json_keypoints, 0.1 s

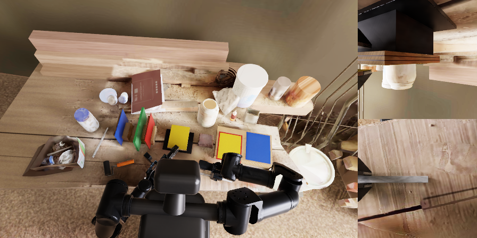R 246 -212 17, 3 14 -99, 98 -19 0, 10. L 384 21 73, 84 -54 0, 1 0 100, 31. Camera -81 -14 1292, 49 2 -87, 7 -100 1
{"right": {"points": [242.3, -228.8, 135.5, 231.2, -208.9, 16.7, 260.5, -214.5, 16.8]}, "left": {"points": [283.3, 86.0, 73.5, 384.1, 20.8, 98.7, 383.8, 20.6, 47.7]}}

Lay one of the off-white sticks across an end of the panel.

{"right": {"points": [243.0, -227.3, 147.6, 236.3, -208.5, 28.9, 255.9, -212.3, 28.8]}, "left": {"points": [273.7, 91.9, 75.2, 374.4, 26.5, 100.9, 374.1, 26.3, 49.0]}}
